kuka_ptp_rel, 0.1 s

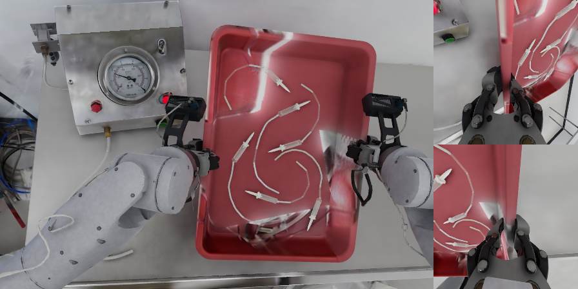R joints -37 -20 49 -100 -20 28 69, 499 -420 179, 50 -7 -86, -9 -100 3, 14. L joints 36 -86 -42 -87 40 43 -70, 483 -92 165, 37 -46 -81, -22 -89 41, 3. Camera 304 14 862, 27 -17 -95, -4 -99 17

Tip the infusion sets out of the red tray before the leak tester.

R: PTP_REL {A1 0.54, A2 -1.34, A3 -0.45, A4 -2.95, A5 -1.92, A6 3.28, A7 0.14}
R: GRIP(0.0)
L: PTP_REL {A1 1.38, A2 3.52, A3 -1.18, A4 -4.22, A5 -0.05, A6 -0.45, A7 0.04}
L: GRIP(0.0)
